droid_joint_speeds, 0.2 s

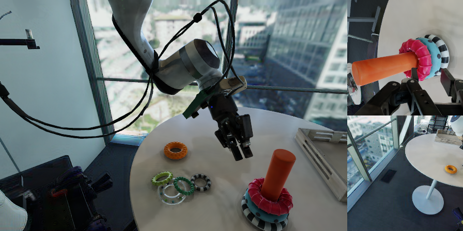R joints -5 30 -5 -107 -55 116 40, 563 -269 124, -21 -73 -65, 15 63 -76, 38. Camera 203 -437 432, 54 70 -47, 79 -61 0

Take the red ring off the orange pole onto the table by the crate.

[0.00, 0.00, 0.00, -0.01, -0.01, 0.01, 0.01, 0.58]
